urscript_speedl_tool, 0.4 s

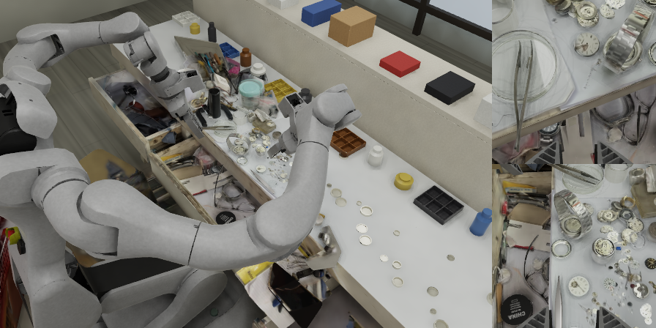R 84 854 927, -33 82 47, 83 1 56, 33. L -154 934 1106, 37 93 6, 25 -3 -97, 25. Camera 999, 0 70 72, 100 0 0

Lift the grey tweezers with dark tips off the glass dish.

speedl(in_tool([-0.002, -0.001, 0.001, 0.01, 0.00, 0.00]), a=5) # right
rq_move(183) # right
speedl(in_tool([0.004, 0.001, -0.004, -0.01, 0.00, -0.01]), a=5) # left
rq_move(202) # left
